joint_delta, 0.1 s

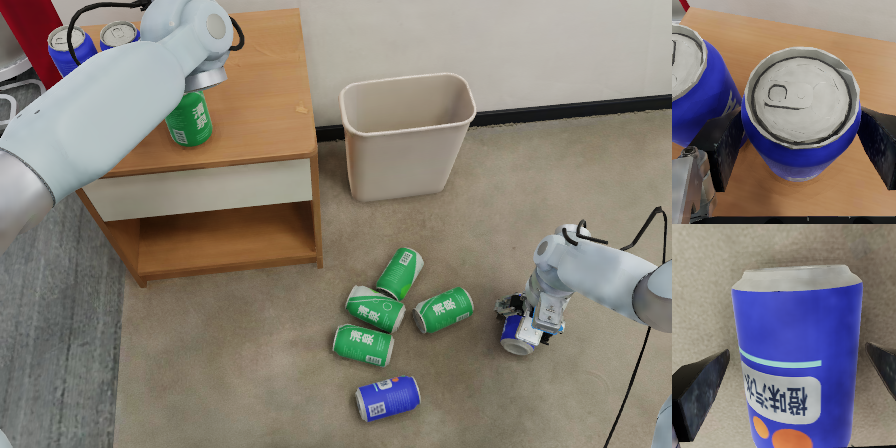R joints 2 50 -98 45 -26 33 -20, 453 -449 26, 0 0 -100, 51 86 0, 89. L joints 143 77 -99 -52 -140 19 -52, 837 122 533, 73 17 -67, 22 -98 0, 66. Camera 86 1 1193, 50 -9 -86, -17 -98 0

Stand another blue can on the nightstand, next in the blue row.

R495506501489506502501459 L502501500501501498501516
